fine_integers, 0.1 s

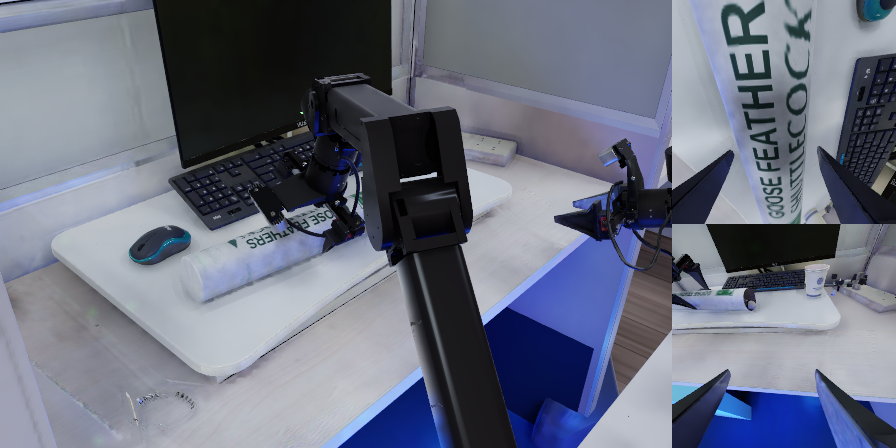R 230 -256 52, 93 17 -32, 14 -98 -14, 88. L 491 58 50, 39 -4 -92, 91 -10 39, 88. Camera -117 614 516, 62 -62 -49, -71 -70 0
22980,-25642,5222,-24015,-424,-17072,8780,49055,5825,5045,20954,18816,3909,8780

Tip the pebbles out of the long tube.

22981,-25643,5225,-24014,-423,-17073,8780,49392,5745,4012,21117,18743,3871,8780
